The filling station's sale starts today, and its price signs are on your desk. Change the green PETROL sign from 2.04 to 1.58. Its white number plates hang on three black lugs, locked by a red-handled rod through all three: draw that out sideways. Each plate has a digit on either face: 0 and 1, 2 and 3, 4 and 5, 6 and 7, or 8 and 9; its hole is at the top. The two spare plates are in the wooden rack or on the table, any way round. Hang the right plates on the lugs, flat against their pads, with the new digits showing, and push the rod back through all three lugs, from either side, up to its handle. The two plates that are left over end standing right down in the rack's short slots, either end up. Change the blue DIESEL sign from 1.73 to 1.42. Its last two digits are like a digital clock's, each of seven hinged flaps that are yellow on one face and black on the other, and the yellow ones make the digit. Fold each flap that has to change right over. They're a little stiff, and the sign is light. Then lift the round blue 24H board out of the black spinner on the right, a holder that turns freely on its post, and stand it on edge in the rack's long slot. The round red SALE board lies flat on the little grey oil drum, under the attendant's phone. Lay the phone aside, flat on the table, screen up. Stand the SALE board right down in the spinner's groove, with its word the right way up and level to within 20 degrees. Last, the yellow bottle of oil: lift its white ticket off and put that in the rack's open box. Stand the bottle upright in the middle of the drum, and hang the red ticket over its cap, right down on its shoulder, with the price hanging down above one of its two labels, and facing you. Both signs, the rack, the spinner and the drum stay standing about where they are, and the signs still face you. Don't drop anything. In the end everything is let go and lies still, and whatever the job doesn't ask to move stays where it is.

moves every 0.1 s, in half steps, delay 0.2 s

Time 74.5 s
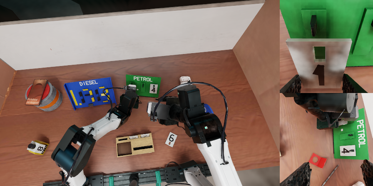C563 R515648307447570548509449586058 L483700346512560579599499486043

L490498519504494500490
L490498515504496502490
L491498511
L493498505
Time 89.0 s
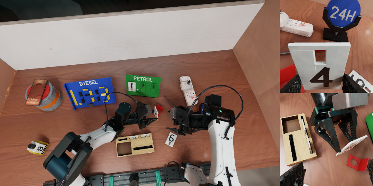C563 R527665296421557521517488598072 L517687310594527520525482405043

R471490487491496527500 L484468440515532488490
R473492487489496525500 L482474444513530489490
R475494487491496523500 L482476448511526489490
R479492490494496519500 L485476454509522491490
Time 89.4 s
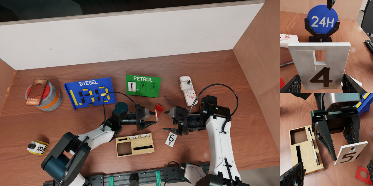C563 R524665296414549516516495599072 L517682304598518506508489401043

R483492490494498515500 L484480458509522493490
R485490492497498512500 L484482460509522493490
R485490490497498510500 L484480460511524491490
R487492491497498510500 L484480460511524489490
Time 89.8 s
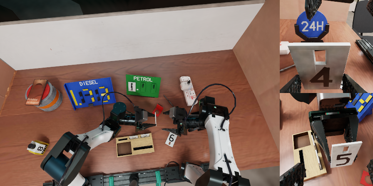C563 R522665295412545515515498599072 L516680301599514498499494400043

R487492491497498510500 L488486466507518493490
R491492493497498508500 L489494473502512498490
R492494495 L490500477500508500490
R496498500 L490500481
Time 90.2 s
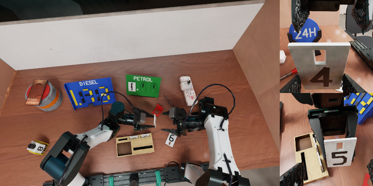C563 R521665294410542514515499599072 L515677299599510490490500400043

L492500483
L492500483
L492500485
L493498489
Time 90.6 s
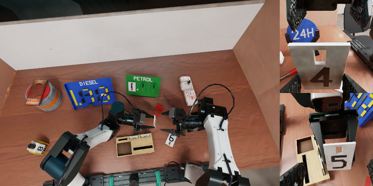C563 R521664294410541513514500599072 L515677298599510488488501401043

L495494493
L498492496
L498496498
hold
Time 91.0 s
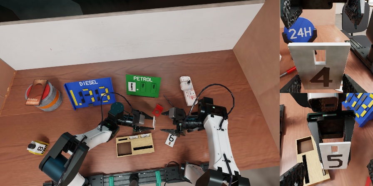C563 R520664294410541513514500599072 L514677296599510487487500401043

hold
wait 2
R488506501502502500500
R475512503
R476506497
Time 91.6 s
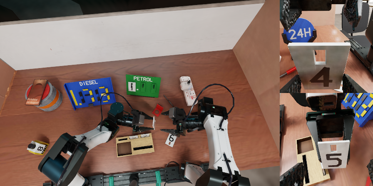C563 R520664294410541513514499599072 L514677296599510487487500401043

R478498496491506505500
R480498500491506505500
R480498500491504505500
R486494498491504505500
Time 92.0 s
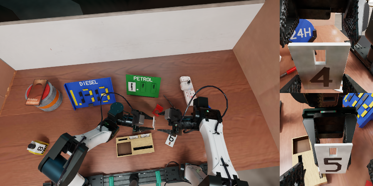C563 R517668295410541514513496599072 L514677296599510487487500401043

R486494498494504503500
R486496498496504504500
R484496496496502504500
R484496496494504503500
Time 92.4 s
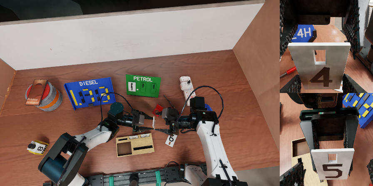C563 R514669296410541513513498599072 L514677296599510487487500401043

R490494497
R494492495496504502500
R498492498
R500492500
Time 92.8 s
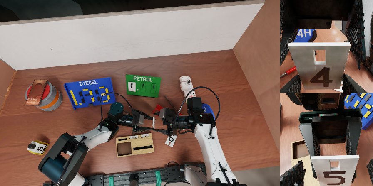C563 R512669295409540513514499599072 L514677296599510487487500401043

R500492500
R500492500
R500492500
R500494500
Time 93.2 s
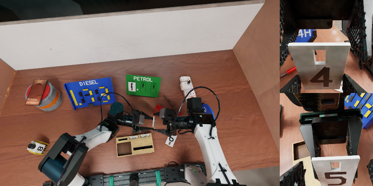C563 R512669295409540513514501599072 L514677296599510487487500401043

hold
hold
hold
R500498500500500500463
